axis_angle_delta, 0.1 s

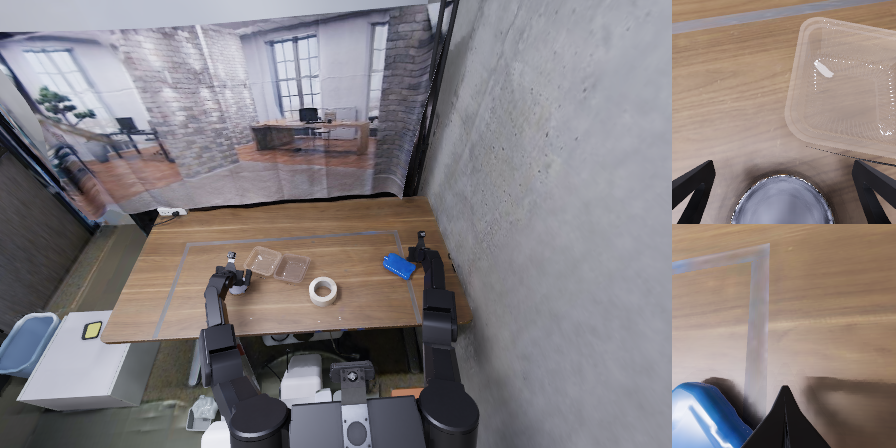R 698 -353 30, 64 17 -75, 0 -97 -22, 0. L 634 421 53, 68 -14 -72, -20 -98 0, 99. Camera -73 42 1156, 65 -4 -75, -7 -100 -1

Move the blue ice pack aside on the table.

right position: 0.2 -0.4 0.4; rotation: -0.99 -0.11 -0.13 0.6
left position: -0.1 -0.4 -0.4; rotation: 0.07 0.94 -0.32 0.8; gripper: 9.9
